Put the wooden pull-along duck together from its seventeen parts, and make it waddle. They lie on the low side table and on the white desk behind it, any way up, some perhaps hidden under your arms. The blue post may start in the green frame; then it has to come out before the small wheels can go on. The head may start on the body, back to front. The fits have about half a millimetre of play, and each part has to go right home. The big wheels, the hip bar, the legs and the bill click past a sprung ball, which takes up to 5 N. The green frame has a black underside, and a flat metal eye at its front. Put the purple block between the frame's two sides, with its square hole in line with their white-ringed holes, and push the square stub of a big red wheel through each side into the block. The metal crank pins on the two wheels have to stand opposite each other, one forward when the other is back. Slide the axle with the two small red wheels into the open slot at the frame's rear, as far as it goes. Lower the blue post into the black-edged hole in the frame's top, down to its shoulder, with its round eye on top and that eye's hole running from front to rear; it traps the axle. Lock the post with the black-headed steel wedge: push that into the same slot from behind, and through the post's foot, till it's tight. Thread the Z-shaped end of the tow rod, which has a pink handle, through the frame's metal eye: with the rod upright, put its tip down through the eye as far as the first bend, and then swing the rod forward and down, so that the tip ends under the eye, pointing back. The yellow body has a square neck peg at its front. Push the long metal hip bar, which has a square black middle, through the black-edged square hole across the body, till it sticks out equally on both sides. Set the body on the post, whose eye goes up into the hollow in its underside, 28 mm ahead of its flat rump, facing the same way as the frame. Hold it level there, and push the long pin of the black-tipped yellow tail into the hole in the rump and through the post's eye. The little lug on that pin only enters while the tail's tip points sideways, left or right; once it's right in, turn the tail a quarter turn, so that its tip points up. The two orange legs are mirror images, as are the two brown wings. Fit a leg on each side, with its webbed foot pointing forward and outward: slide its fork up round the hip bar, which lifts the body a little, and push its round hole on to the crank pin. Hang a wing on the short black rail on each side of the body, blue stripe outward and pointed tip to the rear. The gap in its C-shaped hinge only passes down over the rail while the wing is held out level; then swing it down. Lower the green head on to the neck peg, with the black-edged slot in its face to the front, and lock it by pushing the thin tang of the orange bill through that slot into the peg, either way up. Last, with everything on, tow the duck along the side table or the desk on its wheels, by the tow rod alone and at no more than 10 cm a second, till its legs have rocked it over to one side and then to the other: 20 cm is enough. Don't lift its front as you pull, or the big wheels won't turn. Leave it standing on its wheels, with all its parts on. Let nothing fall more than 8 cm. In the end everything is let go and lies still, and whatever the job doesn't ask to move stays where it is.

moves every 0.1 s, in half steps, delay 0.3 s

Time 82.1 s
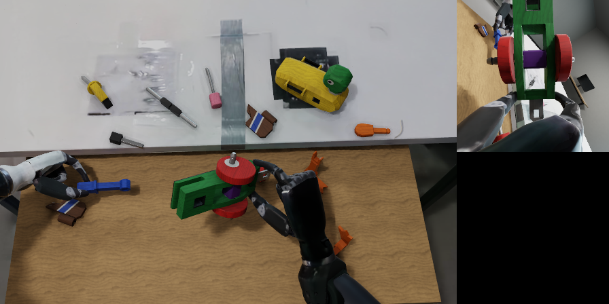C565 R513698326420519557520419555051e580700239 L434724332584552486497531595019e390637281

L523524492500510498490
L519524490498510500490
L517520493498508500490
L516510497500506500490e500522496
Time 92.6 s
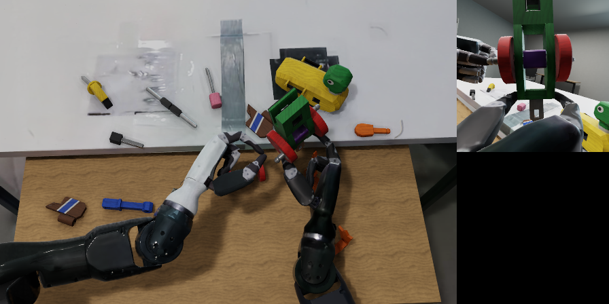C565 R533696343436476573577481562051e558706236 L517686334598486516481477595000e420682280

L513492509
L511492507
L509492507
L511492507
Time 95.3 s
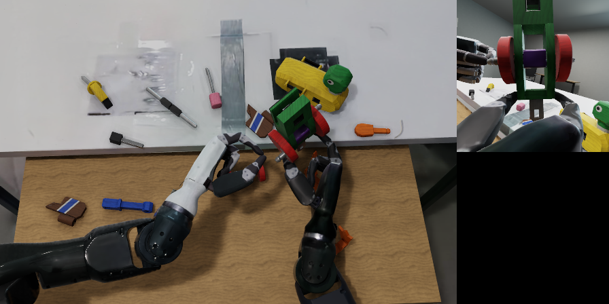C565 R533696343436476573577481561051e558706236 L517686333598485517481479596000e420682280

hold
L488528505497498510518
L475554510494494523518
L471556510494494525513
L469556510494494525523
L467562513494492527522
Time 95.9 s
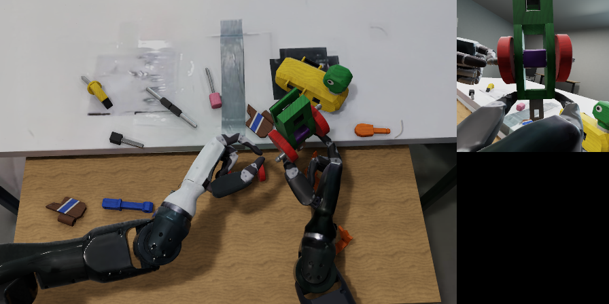C565 R533696343436476573577481561051e558706236 L516689333598489517481479596006e419682280

L469558512494492527513
L469558512494492527522
L467562513492494529521
L471554512494494525513e499478516
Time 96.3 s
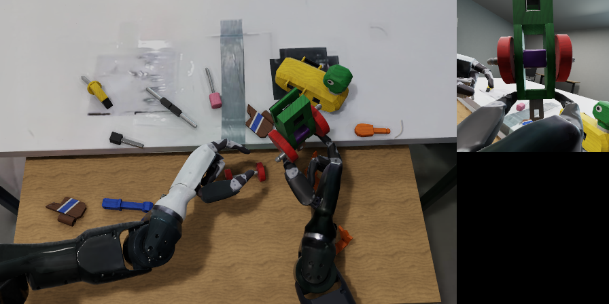C565 R533696343436476573577481561051e558706236 L510700334597507522480479596030e416681279

L471552512494494525511e504476520
L475550512496494524510
L477546514496494524506
L489528509497498514500
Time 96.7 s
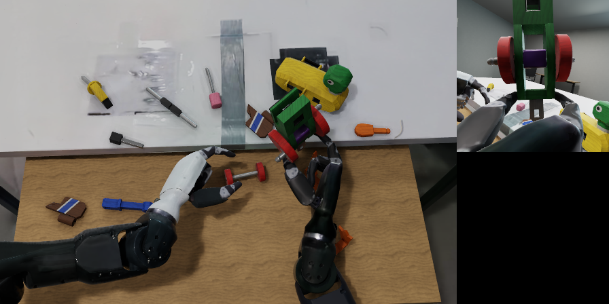C565 R533696343436476573577481561051e558706236 L504713336594525525479481596050e416679280

L494520506499498510500e512478519
L494522504499498510500e514476523
L494518506499500512500
L497510508499500508500
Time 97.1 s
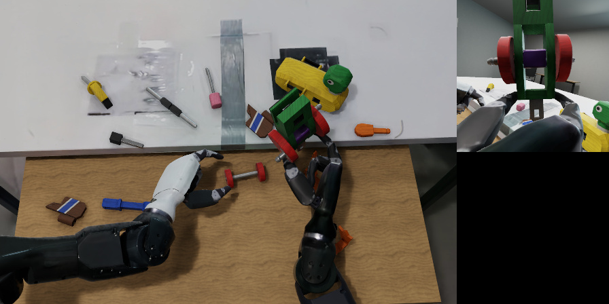C565 R533696343436476573577481561051e558706236 L499721337588538528478481596054e416677282

L499510508498498506500
L496514504498498506500e513482517
L498512502498500506500e515478519
L500506506500502506500
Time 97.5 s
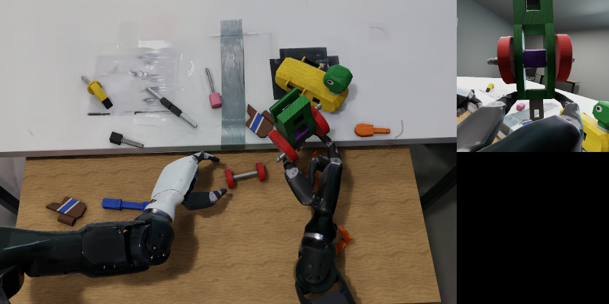C565 R533696343436476573577481561051e558706236 L497725338585544528478481596054e418675285

L501502510502500506500
L502502506
L504502502e511486513
L504498502e511486511
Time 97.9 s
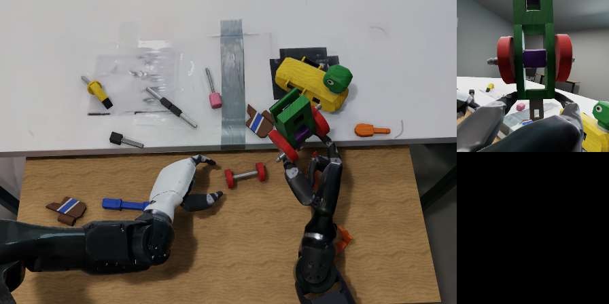C565 R533696343436476573577481561051e558706236 L495729338583549528478482596054e419672287

L506494506
L508490505
L508494503
L504496502
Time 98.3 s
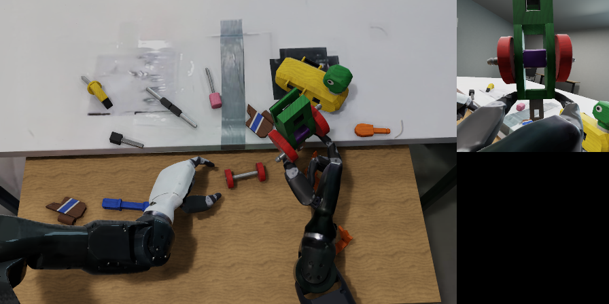C565 R533696343436476573577481561052e558706236 L495730338582551528478481596054e420671288

hold
hold
hold
hold
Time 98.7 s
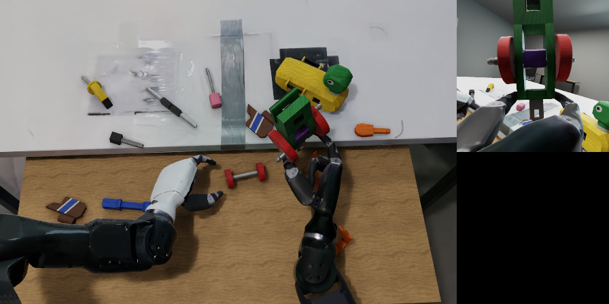C565 R533696343436476573577481561052e558706236 L495729338582550528479481596054e421671288

hold
L508508503498500498500
L514516505496500498500
L518520503
L516512499
L514510499e521492510
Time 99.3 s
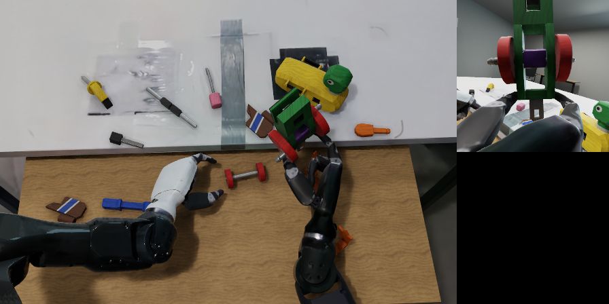C565 R533696343436476573577481561052e558706236 L496730339582550528478481596054e422671288

L512512501498500498500e521490512
L514510503
L512502505
L512504503
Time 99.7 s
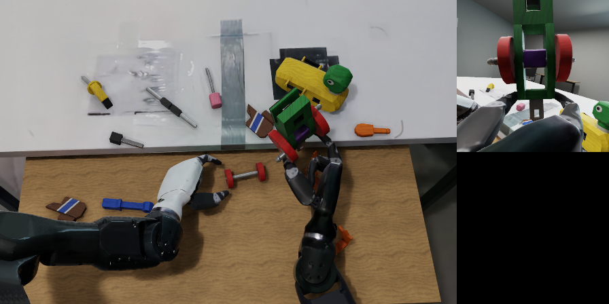C565 R533696343436476573577481561052e558706236 L498733339583549528478484596054e425672289

L512506503
L510504499
L506502498e508494505
L502502498498502500460e504492506
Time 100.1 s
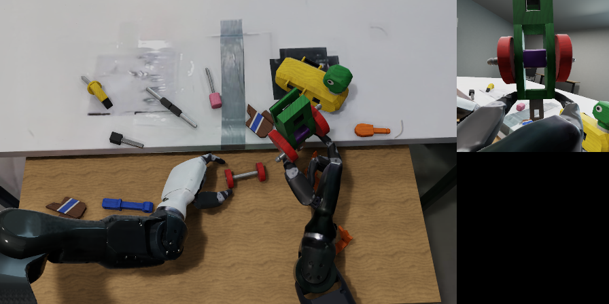C565 R533696343436476573577481561052e558706236 L500733341582549528477483596054e428671290

L502500500500502502460
L502498502500500500464
L502500500500500500466
L500502500500500500466
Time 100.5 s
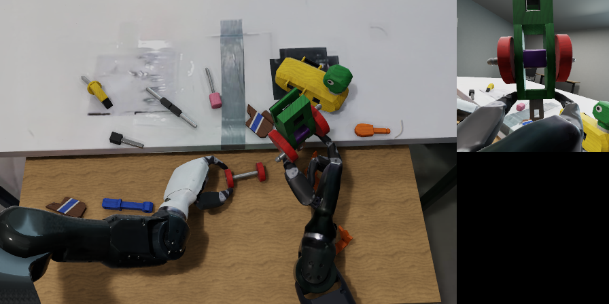C565 R533696343436476573577481561052e558706236 L501734340583549527478484596039e429671290

L500502498500500500466
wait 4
R499494490492488497490
R501490482483476491490
R508494475481472487490
R516506475479472488490
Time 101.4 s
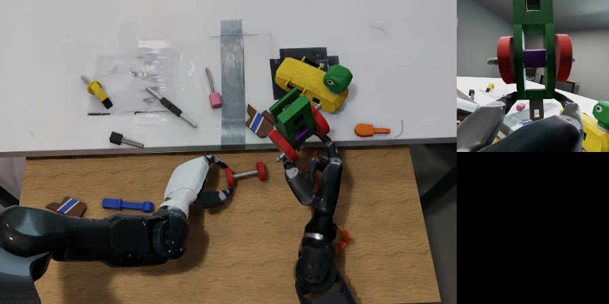C565 R532696343435477572576482563052e559706235 L501734341583549527478484596038e429671290

R512516477479470488490
R510520479481470487490 Le507490508
R510530479481472487490 Le507488508
R511538481479472488490
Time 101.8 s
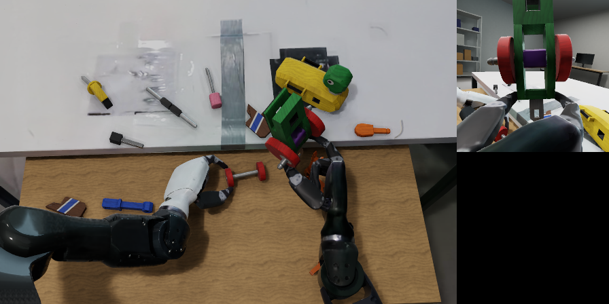C565 R532696339421490560561488578052e571705232 L501734341583549527478484596038e429671291

R511546481479472488490
R513548483479472486490
R513558485479472486490
R513562487479472488490
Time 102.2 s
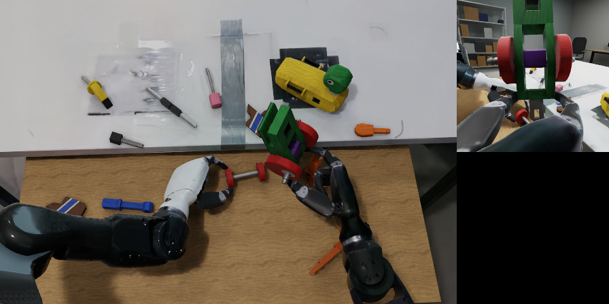C565 R532702334409502542542497591052e582701232 L501734340583549527478484596038e430670291

R513568489481476489490
R511570491483478489490
R509566491485482491490
R510536499492492495490 L496474502
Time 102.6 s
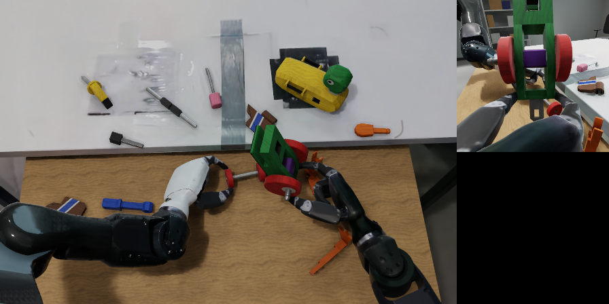C565 R532714329403514522523508597052e589696235 L501734340583549527478484596038e430670291

R508518501 L492450503498498498490
R506508500 L488448499491494489490
R504502502 L476458500484488479490
R504502502 L474472496478484476490e460480497
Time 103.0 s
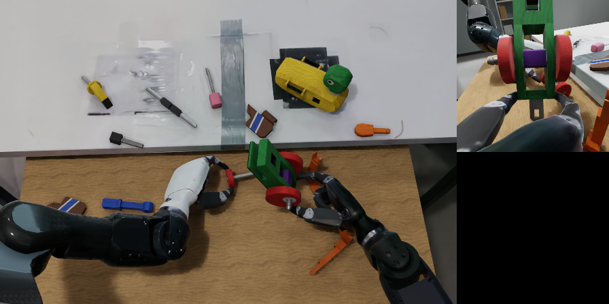C565 R533723328402519511514514598052e591694238 L502732340583549527478485596038e429668292

R504502502 L475474494476484474490e462484497
R504502502 L483472493478486474490
L486470495478486474490
L486474495478486472490
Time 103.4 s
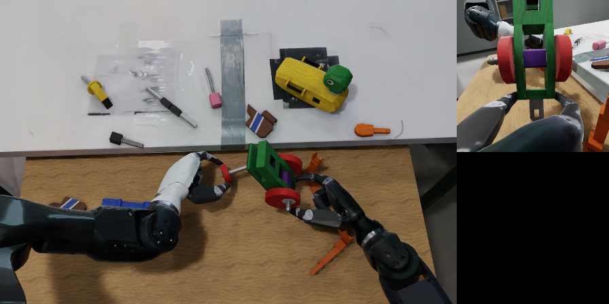C565 R533723328403520511514514598052e591694238 L499725339587540528469501595038e423664292

L485474493478486472490
L488488495487490483490
L490490495487492487490
L494490494485490483490
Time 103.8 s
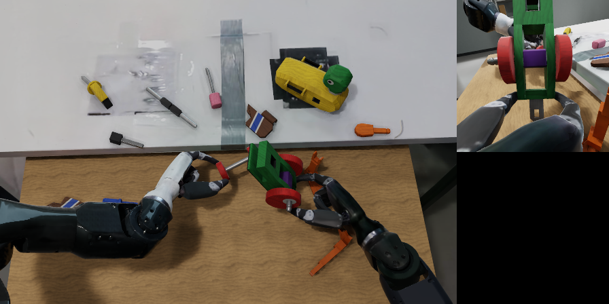C565 R533724328403520511514515598052e591694238 L498718338591528531462522590038e418662291

L494484494485490481490
L492486495487492483490
L492488495487492485490
L492488495487492485490
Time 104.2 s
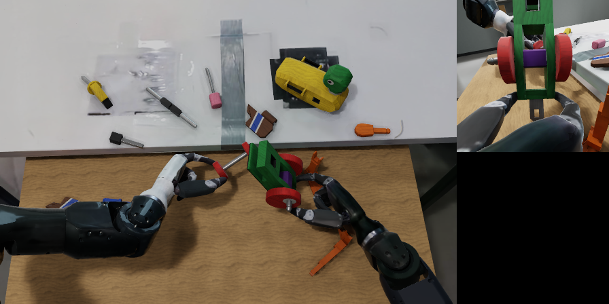C565 R533724328403520511514515598052e591694238 L497716337591521535460535585038e414662290

L494490494489494487490
L494496496493496492490
L494502498
L496504498
